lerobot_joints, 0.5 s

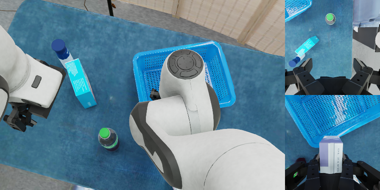R joints 12 13 11 -135 -7 148 -16, 476 -39 261, 3 -1 -100, 0 -100 1, 36. L joints 0 -40 -1 -153 1 112 45, 332 251 469, 0 2 -100, -100 1 0, 85. Camera 225 -25 1082, 30 9 -95, 30 -96 0
{"right_j1.pos": 12.3, "right_j2.pos": 12.7, "right_j3.pos": 11.3, "right_j4.pos": -134.7, "right_j5.pos": -7.1, "right_j6.pos": 148.2, "right_j7.pos": -15.8, "right_grip.pos": 42, "left_j1.pos": 0.3, "left_j2.pos": -40.3, "left_j3.pos": -0.7, "left_j4.pos": -152.9, "left_j5.pos": 0.9, "left_j6.pos": 112.4, "left_j7.pos": 44.9, "left_grip.pos": 100}

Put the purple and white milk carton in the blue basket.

{"right_j1.pos": 4.8, "right_j2.pos": 37.6, "right_j3.pos": 11.3, "right_j4.pos": -112.0, "right_j5.pos": -13.2, "right_j6.pos": 148.4, "right_j7.pos": -48.3, "right_grip.pos": 0, "left_j1.pos": 0.3, "left_j2.pos": -40.3, "left_j3.pos": -0.7, "left_j4.pos": -152.9, "left_j5.pos": 0.9, "left_j6.pos": 112.4, "left_j7.pos": 44.9, "left_grip.pos": 100}
